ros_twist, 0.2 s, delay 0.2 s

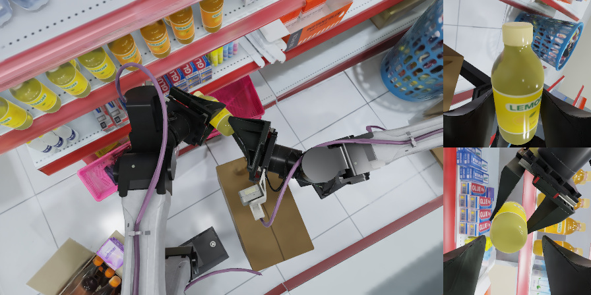R 199 7 685, 74 65 -17, 18 5 98, 64. L 258 22 666, 36 -71 -61, 28 -54 79, 45. Camera 78 109 1229, 18 -11 -98, -50 -87 0

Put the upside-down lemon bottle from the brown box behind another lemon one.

right_twist: {linear: {x: -0.015, y: -0.012, z: 0.003}, angular: {x: 0.01, y: -0.02, z: 0.00}}
right_gripper: {position: 0.064}
left_twist: {linear: {x: 0.064, y: 0.235, z: 0.052}, angular: {x: 0.47, y: -1.08, z: 0.28}}
left_gripper: {position: 0.000}
